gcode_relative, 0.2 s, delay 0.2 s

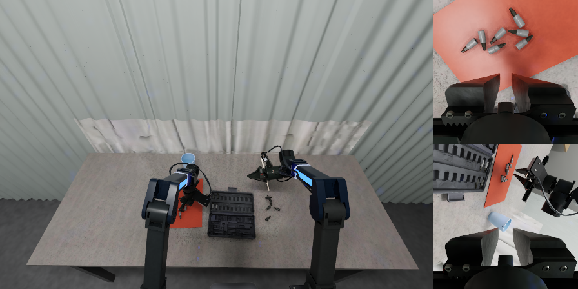R 456 -109 213, 16 87 -46, -30 49 82, 21. L 410 180 77, 4 3 -100, 89 -46 2, 16. Camera -56 67 1016, 67 -2 -74, -3 -100 0

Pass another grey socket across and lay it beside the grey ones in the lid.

T1 G91 G1 X0.0 Y0.0 Z0.0 A0.0 B0.0 C0.0 S21.8
T2 G91 G1 X-10.9 Y19.7 Z-10.5 A0.1 B0.8 C-17.5 S16.1
